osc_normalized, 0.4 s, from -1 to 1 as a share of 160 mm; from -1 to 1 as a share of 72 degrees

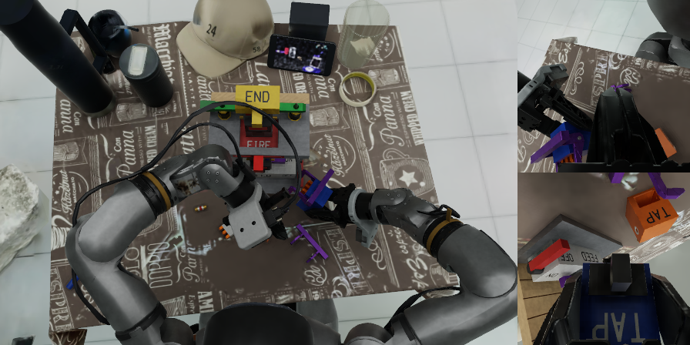R 258 -93 101, 17 73 -66, -78 51 35, 44. L 185 -24 213, -49 -61 -63, -47 79 -40, 0. Camera 103 1 873, 27 2 -96, 1 -100 -2

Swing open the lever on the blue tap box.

[-0.401, 0.191, 0.101, 0.161, 0.042, 0.360, 1.00, -0.054, -0.057, -0.038, -0.004, -0.018, -0.044, 1.00]
